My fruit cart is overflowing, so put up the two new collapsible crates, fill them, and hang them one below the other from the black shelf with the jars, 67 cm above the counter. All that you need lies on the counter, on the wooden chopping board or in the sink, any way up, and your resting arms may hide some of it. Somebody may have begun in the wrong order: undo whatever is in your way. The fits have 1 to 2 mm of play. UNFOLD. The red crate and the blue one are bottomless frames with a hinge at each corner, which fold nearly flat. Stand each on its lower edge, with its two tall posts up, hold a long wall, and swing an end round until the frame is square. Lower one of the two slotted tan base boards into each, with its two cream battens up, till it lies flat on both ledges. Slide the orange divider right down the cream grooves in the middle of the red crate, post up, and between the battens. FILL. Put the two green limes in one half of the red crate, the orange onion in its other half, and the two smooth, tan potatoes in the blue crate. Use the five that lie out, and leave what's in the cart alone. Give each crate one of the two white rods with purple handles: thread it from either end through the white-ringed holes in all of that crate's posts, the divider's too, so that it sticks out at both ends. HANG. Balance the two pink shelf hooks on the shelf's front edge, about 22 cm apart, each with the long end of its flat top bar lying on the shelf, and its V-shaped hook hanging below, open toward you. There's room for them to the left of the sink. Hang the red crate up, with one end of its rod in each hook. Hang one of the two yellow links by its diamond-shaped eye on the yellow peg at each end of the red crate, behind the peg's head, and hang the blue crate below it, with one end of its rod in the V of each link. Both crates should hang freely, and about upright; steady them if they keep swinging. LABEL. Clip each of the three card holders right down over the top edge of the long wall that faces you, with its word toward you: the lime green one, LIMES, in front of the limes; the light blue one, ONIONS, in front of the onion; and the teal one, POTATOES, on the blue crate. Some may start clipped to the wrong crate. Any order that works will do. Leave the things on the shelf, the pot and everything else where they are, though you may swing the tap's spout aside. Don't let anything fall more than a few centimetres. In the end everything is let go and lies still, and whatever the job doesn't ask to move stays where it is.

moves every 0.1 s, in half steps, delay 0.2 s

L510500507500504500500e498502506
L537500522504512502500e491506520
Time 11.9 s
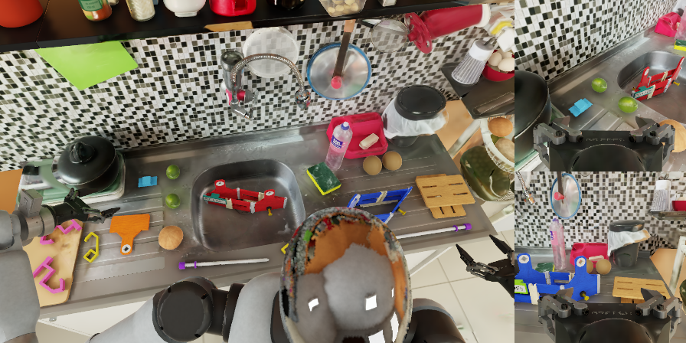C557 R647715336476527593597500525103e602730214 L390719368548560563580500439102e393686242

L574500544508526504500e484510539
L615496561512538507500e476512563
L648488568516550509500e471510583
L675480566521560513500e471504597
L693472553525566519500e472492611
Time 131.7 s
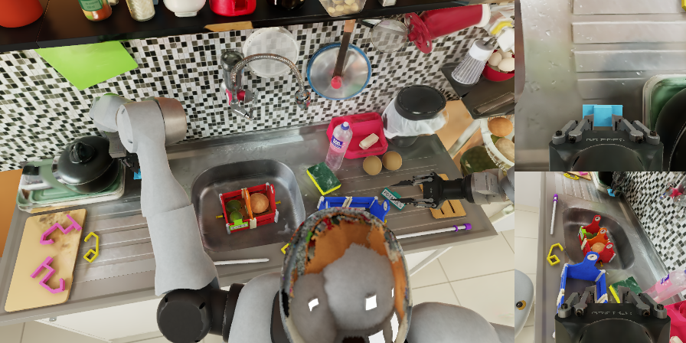C557 R594698360432565533508462592034e663664250 L398744406500600500401500486028e450615351

R590498473500512466500e469406444
R571492476498506464500e466398464
R555488479496498462500e465392482
R539488484494492462500e462388502
R520488493494486462500e461390520
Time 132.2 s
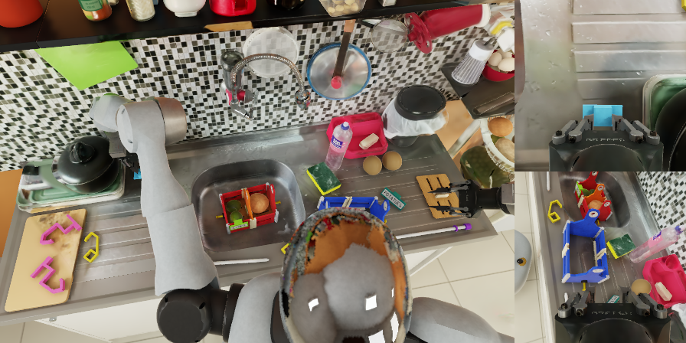C557 R617696354456580541508458591034e655643236 L398744406500600500401500486028e450615351

R504490500492482461500e460394536
R486496505488476463500e461398554
R471502508486472465500e460406568
R457510514486468469500e460416578
R445518515485466473500e461428584
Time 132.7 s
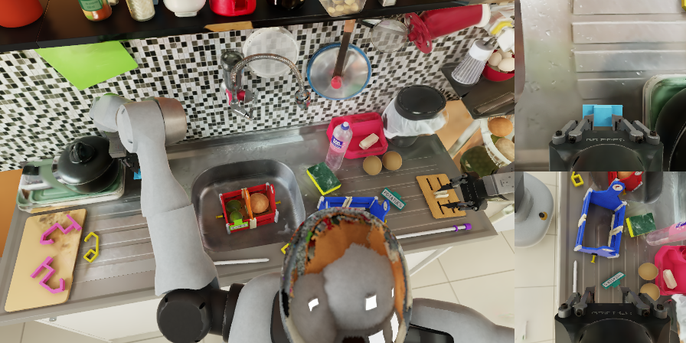C557 R620693354480593531481466592034e646617243 L398744406500600500401500486028e450615351

R437526513485466477500e463440588
R431532510485464481500e463452588
R428536506485464483500e465462590
R426540502485466487500e467472588
R426540498485466489500e469480582
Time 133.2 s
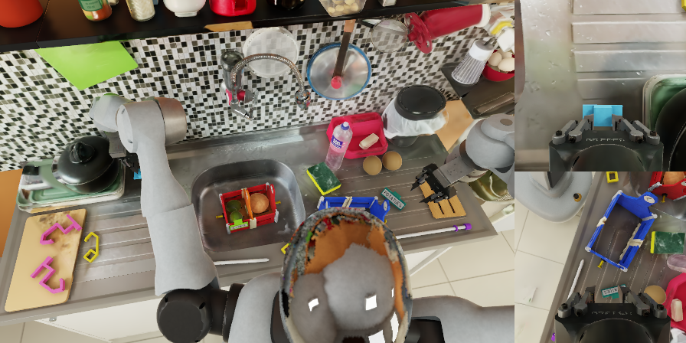C557 R606698357494599516450483585034e636601263 L398744406500600500401500486028e450615351

R432538494486470491500e472486575
R438536491488474495500e476492565
R447532489490478497500e481496553
R457526490492482498500e485500545
R466518492494486498500e488500533
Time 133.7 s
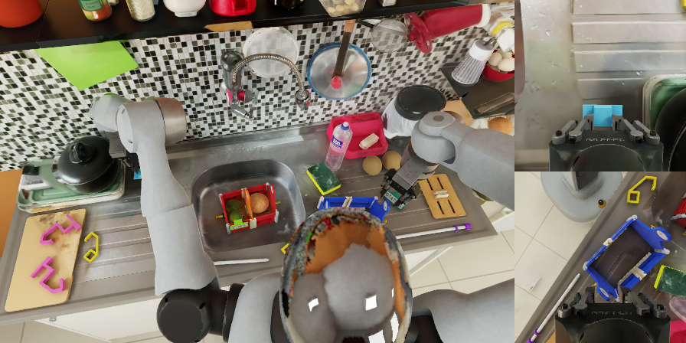C557 R590707357499600504429496571034e629596281 L398744406500600500401500486028e450615351

R478512493496490500500e493500522
R490506495e497500510
R496502498
hold
hold
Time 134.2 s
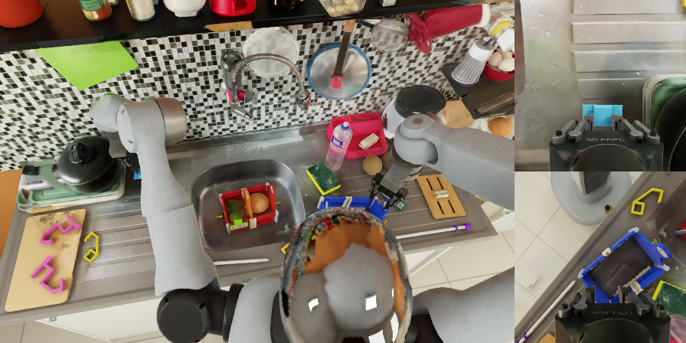C557 R585710356500600501424499565034e627596287 L398744406500600500401500486028e450614350

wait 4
R471484510508486502500 L529498490509486490490
R443468523518472505500 L557496479517470481490
R416452531530456508500 L590492459518456473490
R404446535538446508500 L611492446514448467490
R404448529542440508500 L622488439508448464490
R411454523544438506500 L620488435502450466490e497442438
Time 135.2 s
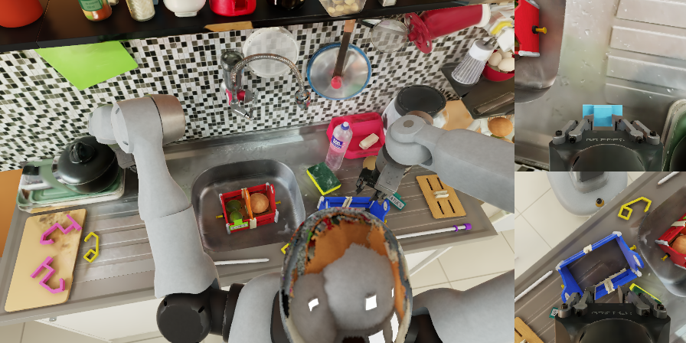C557 R572703362494599515411488543034e627596285 L412742403513598514409518463028e452607344

R417460515544438504500 L622486435496456466490e482446433
R419464509546440503500 L630482437492462461490
R426468506546440501500 L626480439488470463490
R430474504544440498500 L622478439484474467490e479468447
R432478502544440496500 L620474439482480467490e457470440
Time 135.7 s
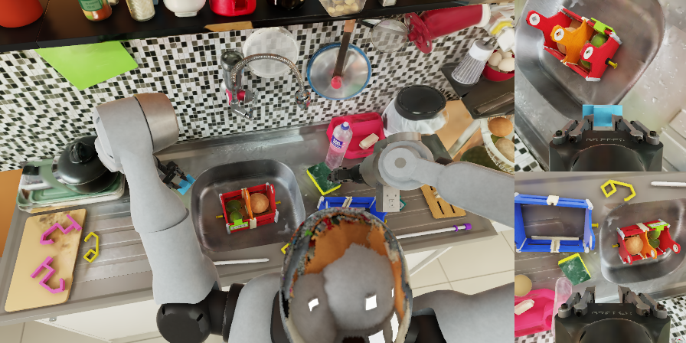C557 R550691369474585546404480482034e636602280 L442737390535590524441542431028e452595331

R434480498546442497500 L626466439482484463490
R438484497546444495500 L618464438480490465490
R442486495547444491500 L616460436478494467490e408500433
R444488495547444487500 L616452438478498467490e409508439
R446490493545446484500 L614448436478502467490
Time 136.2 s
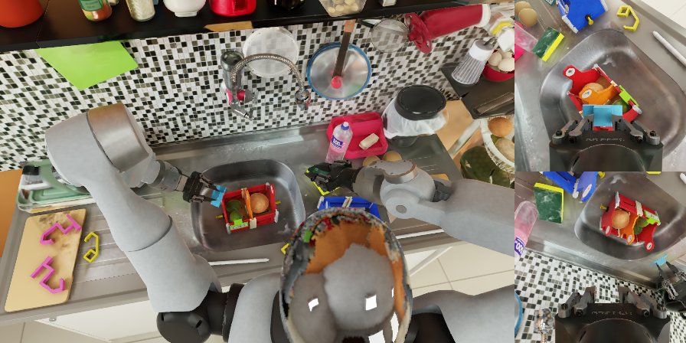C557 R533685371449563559428507431034e646613282 L471730375557580517466542416028e442590318

R452494491543446480500 L606448434478506467490
R456498492543446478500 L602446430478508469490e433526472
R460500492541446476500 L598442429478510469490e435530478
R463504488540446472500 L594440427480514471490
R469506486536446468500 L571452440485514477490
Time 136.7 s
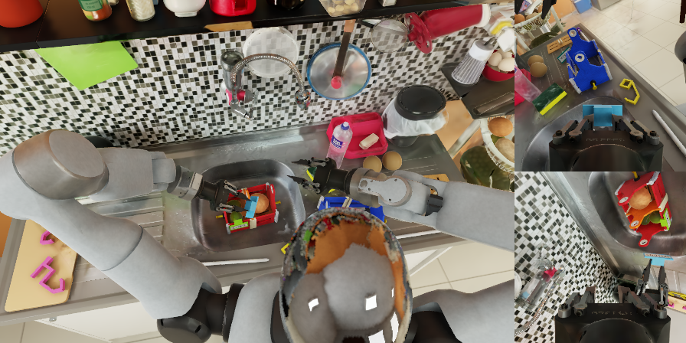C557 R520681369430550551476550417034e647616287 L497717359578562500475532409028e424594308

R473510484534446464500 L551464451489512483490e444540493
R481512483530444462500 L526482473492506492490e437544486
R483514477524442461500 L512490493
R489516473518440461500 L504496498
R496520470512438461500 Le457536484
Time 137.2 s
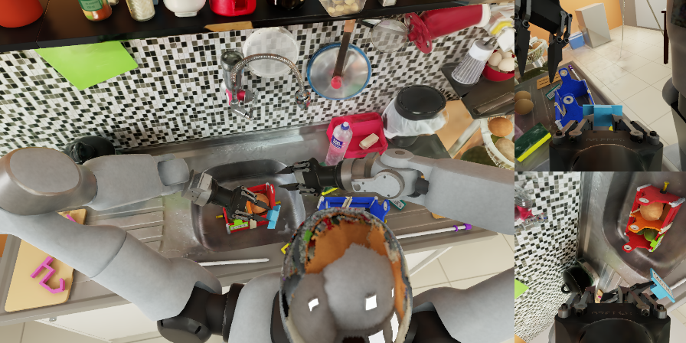C557 R512685362426561528535571439034e639609293 L510708348586549487472526408028e412602306

R508528464504438462500 Le443548479
R514536461500438464500 L504494500
R522538465497450474500
R526536467495462482500e501534552 Le451552483
R517522481496482492500e518536535 Le449554483
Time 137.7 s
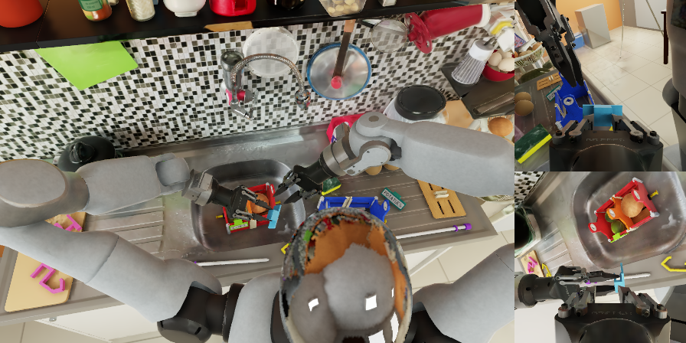C557 R514693351443582493581554478034e626602303 L511707348586549487471526408028e406607304

R498500496 L504496500
R500496502
hold
hold
hold
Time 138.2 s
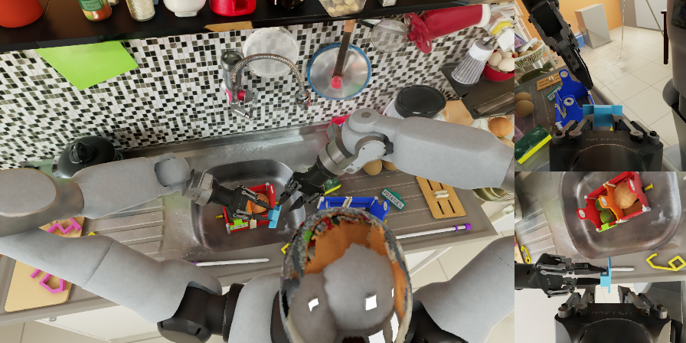C557 R517696348450585485586549487034e626606309 L511707348586549487471526408028e402612302

hold
hold
hold
hold
hold
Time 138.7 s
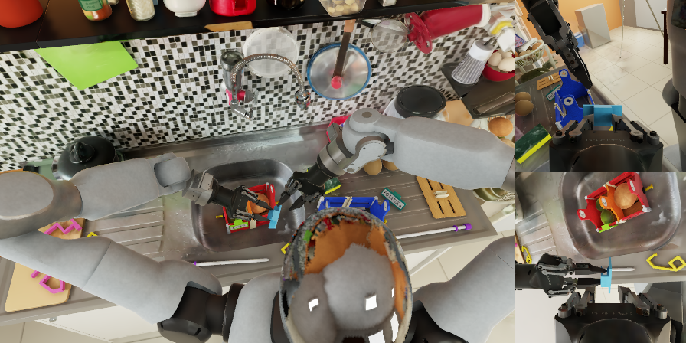C557 R517696348449585486586549487034e626606309 L511707348586549487471526408028e401613302

R490516497
R480530495502500496500
R484528491
R486522491e510534531
R488520495e518544533
R486518491
R492510496
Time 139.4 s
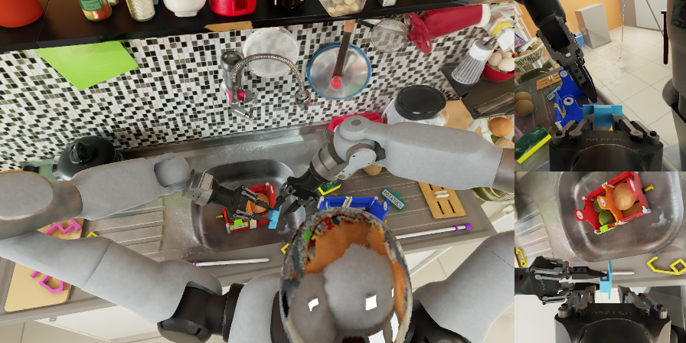C557 R514702347451586487587547487034e625609313 L511707348586549487471526408028e401613302

R492508498
R492510498e507524518
R492512496e509528521
R492508496
R494508498
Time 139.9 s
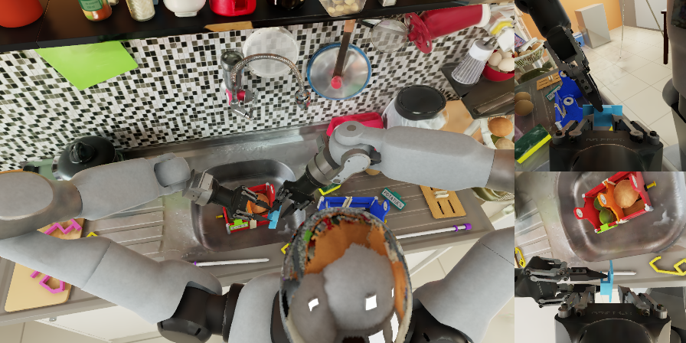C557 R512705347451586487587548487034e626613318 L511707348586549487471526408028e401613302

R494510498
R494508498e503516512
R498504498500500500474e503514510
R498500498500500500474
R500498500500500500482
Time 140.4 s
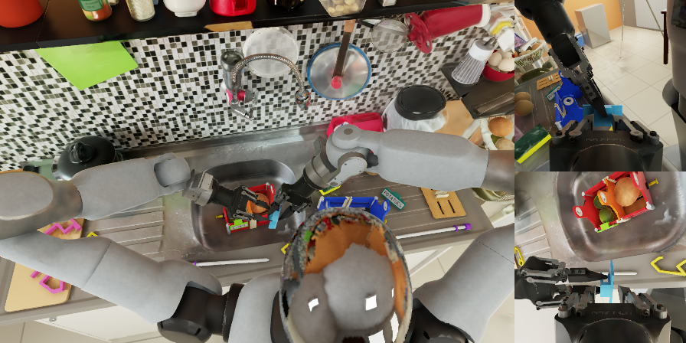C557 R511707346451586486587548487031e627617320 L511707348586549487471526408028e401613302

R500498500500500500490
R500500500500500500490
R500500500500500500490
hold
hold
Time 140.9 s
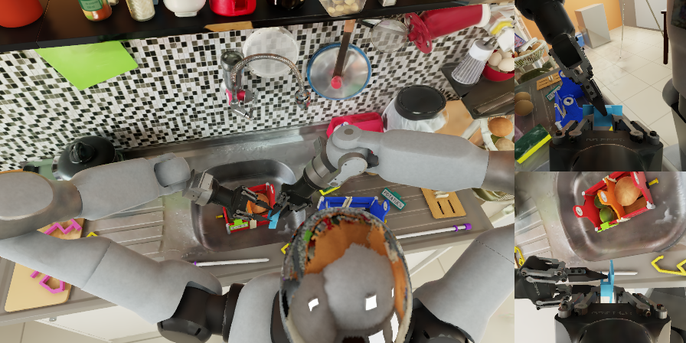C557 R510707346451586486587548487019e627617320 L511707348586549487471526408028e401613302

hold
hold
L500500500500500500514
L500500500500500500512
L500500500500500500510
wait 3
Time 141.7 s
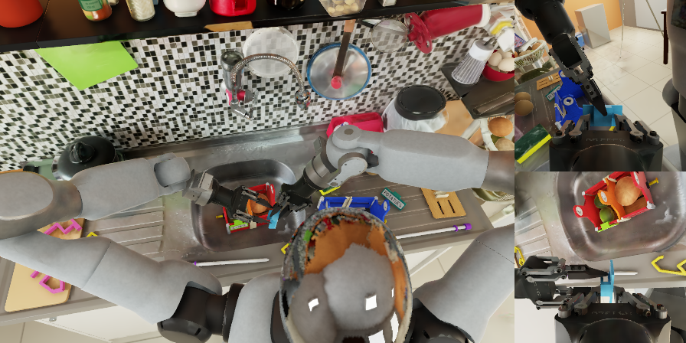C557 R510707346451586486587548487019e627617320 L511707347586549487471526408038e400613301

hold
L482490503
L466482504
L447472515e467526448
L437466516e461536440
R497532518488518497490e493518522 L445466519
R494564536478538493490e480524537 L451474515
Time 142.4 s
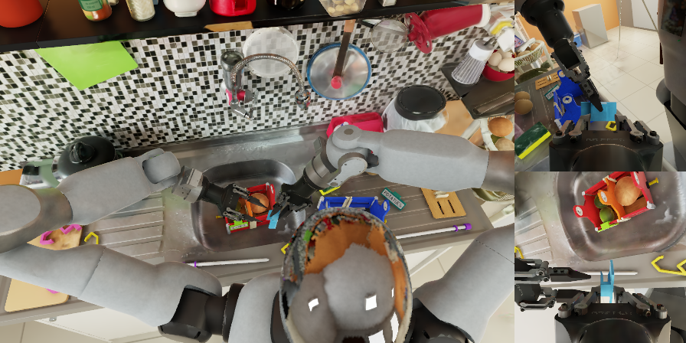C557 R510707346451586486587548487019e627618321 L503703347586549485470525408039e398615295

R493600550467554488490 L471486510e483524477
R489616559463564488490 L489496509e477536485
R490628566461570488490
R490626566461568488490e442550563
R490626566461568486490e443558561
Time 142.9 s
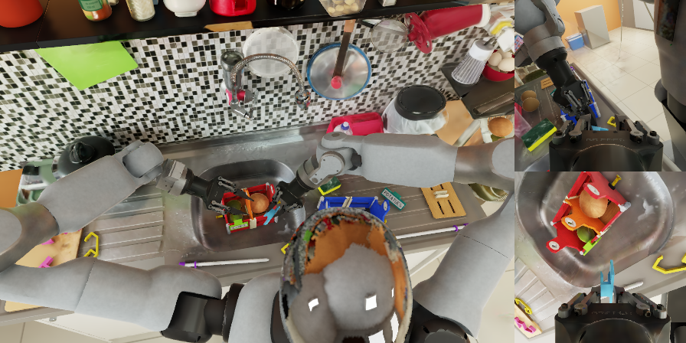C557 R508727357451586487574533441019e620625331 L496699349586549487471526408039e393621288

R492626570463568486490 Le486522493
R491600554470552490490 Le484526493
R496576542476540493490
R495538524488520495490
R499516510498506498490
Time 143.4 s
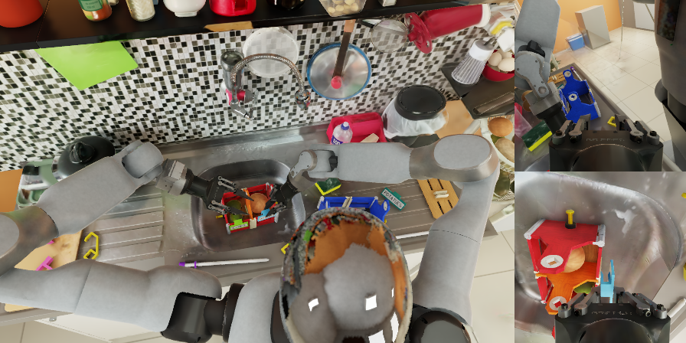C557 R506754372452586486532502405019e610640344 L496699350586549487471526408039e391624287

hold
hold
hold
hold
hold
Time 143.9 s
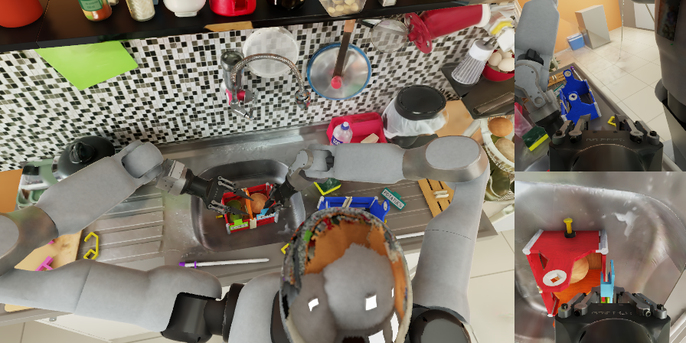C557 R505758374452587486526499403019e608644346 L496699350586549487471526408039e391624287

hold
R502512502
R504526502502498500490
R502538502
R500542498
R500536500e506542506
R500530500e510542505
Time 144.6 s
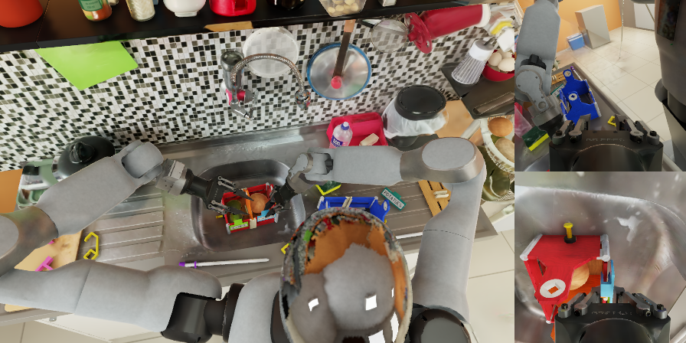C557 R506763374452587487526500404019e608647347 L496699350586549487471526408039e391624287

R496512500
R498504500
R502504498
R502504498
R502504498
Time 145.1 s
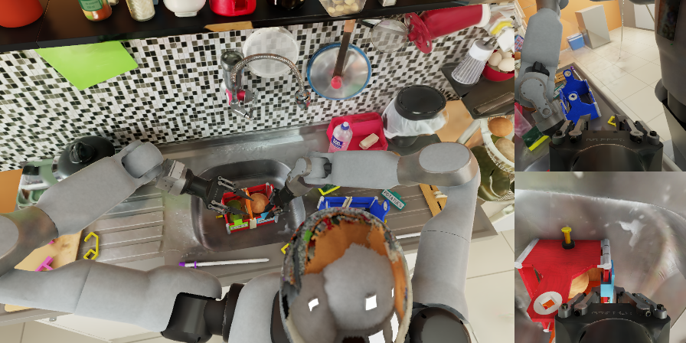C557 R505767375452587487527500404019e609652347 L496699350586549487471526408039e391624287

R502504498
R502504498
R502504498
R502504498
R502504498
R502504498
R502504498
R502504498
R502504498498500500517
R502504498498500500517
R502502498500500500513
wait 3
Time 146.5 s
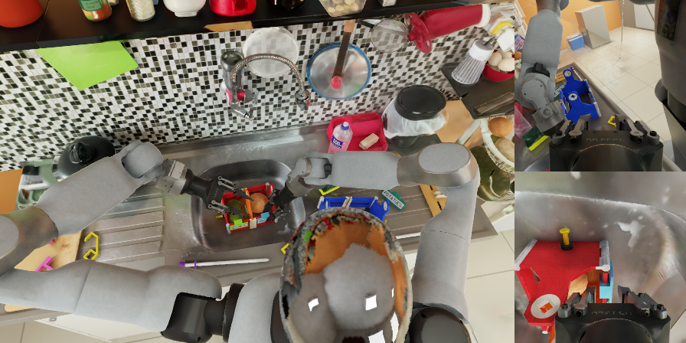C557 R506767374452587486527499404034e609652347 L496699350586549487471526408039e391624287

hold
R500474502
R502448502
R506408502500504500500
R512384503498506500500
R534376506498522500506
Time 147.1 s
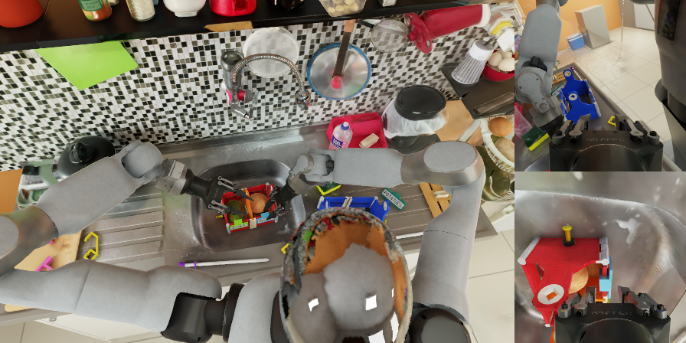C557 R507761374452587486526499403034e611648345 L496699350586549487471526408039e391624287

R556382509498538500506
R580396508496552500500
R594408509494560500500e581434406
R608426508492566500500e574434398
R622442511492572496500
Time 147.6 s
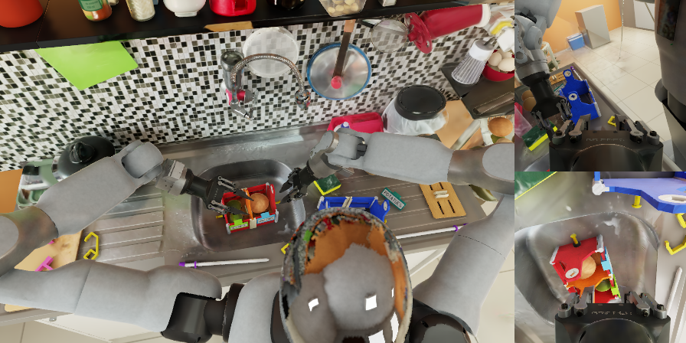C557 R520733377450587499493495400039e627634331 L496699350586549487471526408039e391624287

R628458509490576495500
R624464507490576497500e546458398
R626474507490576499500e521442403
R631478513492576496500
R631486513490576495500
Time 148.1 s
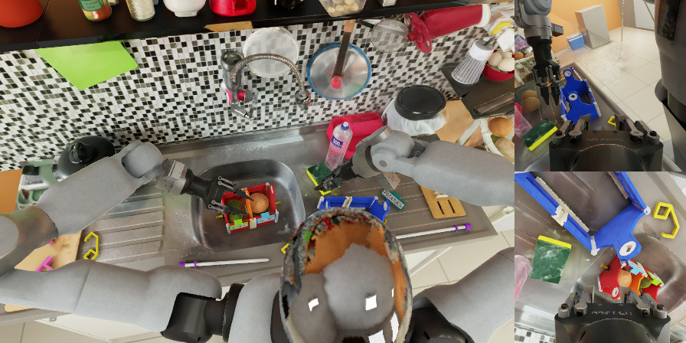C557 R551721381459589522432487428039e642622306 L496699350586549487471526408039e391624287

R628488511492576496500e487450439
R629494513492578496500e475444451
R634498511490578495500
R633502513490578495500
R635504516490576495500
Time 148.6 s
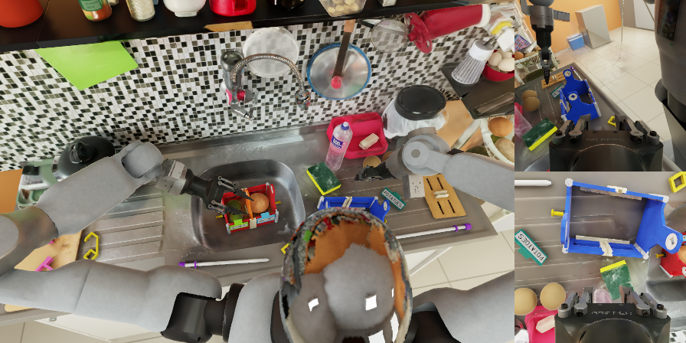C557 R584718384483592535401485492039e642611291 L496699350586549487471526408039e391624287

R633510515490576495500
R635514518490578495500
R635522516490578495500
R637528516490578495500
R635538514488576497500
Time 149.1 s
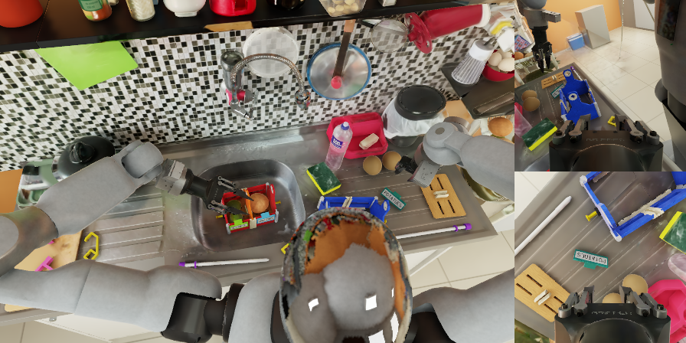C557 R617720387509595529421489560039e637607292 L496699350586549487471526408039e391624287

R633544515490574497500
R629556515490568495500
R621564513490562497500
R588564511494542498500
R560558509498524498500
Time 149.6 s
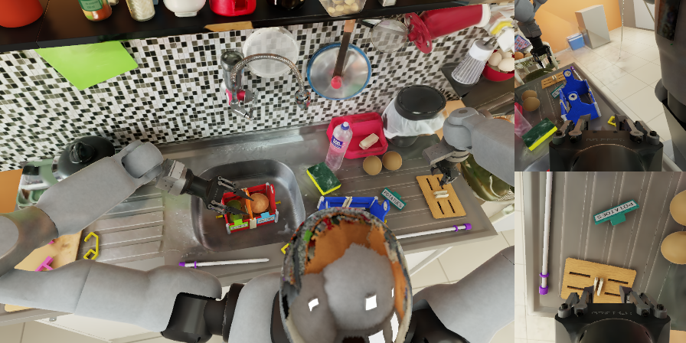C557 R650732390523597509474498596039e636613306 L496699350586549487471526408039e391624287

R524534505498510500500
R506512502
hold
R494500502
R494500502
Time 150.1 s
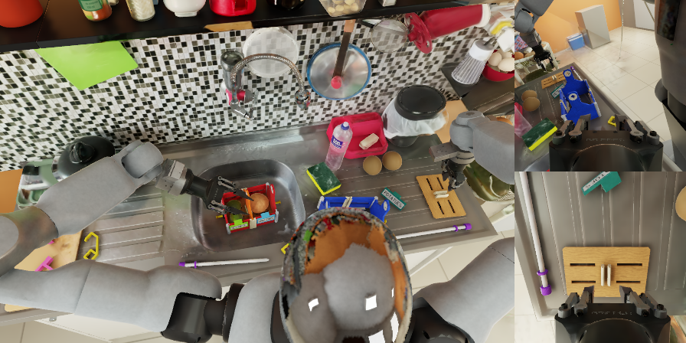C557 R661740391526597503490500599039e636621314 L496699350586549487471526408039e391624287

R496500502
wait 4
R504528500
R510554501
R514566499500498500500
R516560499
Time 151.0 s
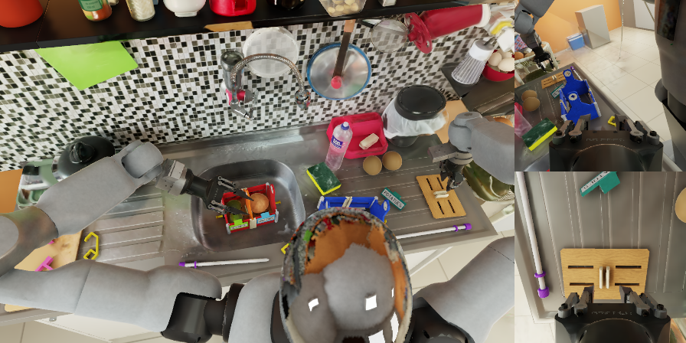C557 R660744392525597503489500599039e637622315 L496699350586549487471526408039e391624287

R514548499
R514540499
R510520501502500500470
R506508500502500500470
R502500500500500500478
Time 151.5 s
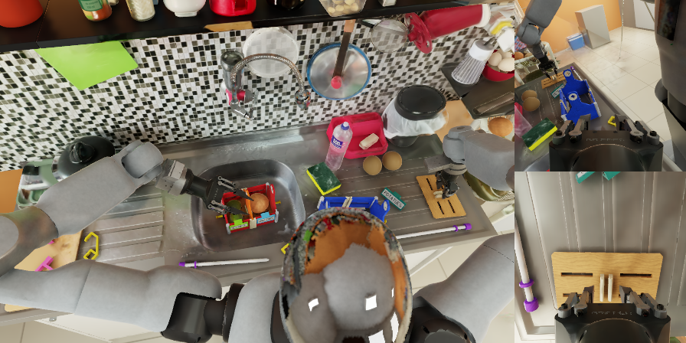C557 R663756392525597503489500599035e638629319 L496699350586549487471526408039e391624287

R502500500500500500490
R502500500500500498490
R502500500500500498490
hold
hold
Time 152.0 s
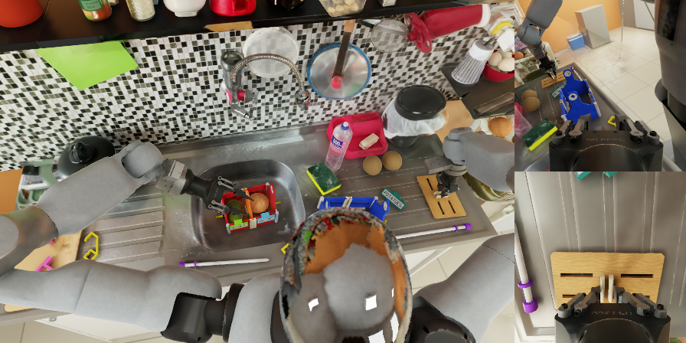C557 R663756391525597503489500599020e638629318 L496699350586549487471526408039e391624287

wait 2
R500474500
R500448500
R484420499500492500490
R470408492498486498490
R441402481496474494490
R419404475494464492490
